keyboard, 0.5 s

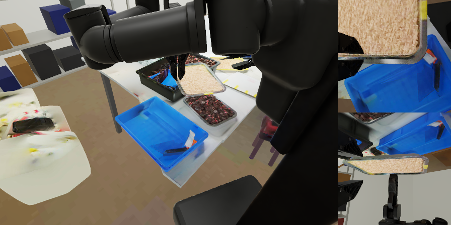R 280 375 749, -96 27 -10, -27 -96 -3, 43. L 37 417 682, 6 100 0, -97 6 -24, 12. Camera 657, 0 67 74, 100 0 0

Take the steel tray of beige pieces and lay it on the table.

L> d37 r34 w35 e6 x12
